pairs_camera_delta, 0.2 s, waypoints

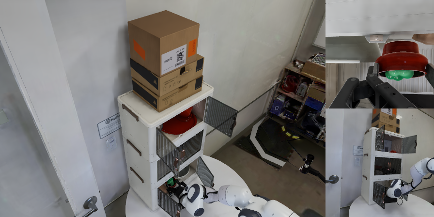R 66 532 1804, -44 -27 86, -88 31 -36, 72. Camera 1664, 0 -77 -64

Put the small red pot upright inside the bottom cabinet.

position x=-3 y=+9 z=+8 rotation rx=+0.6 ry=-0.7 rz=-0.1 grip=-40
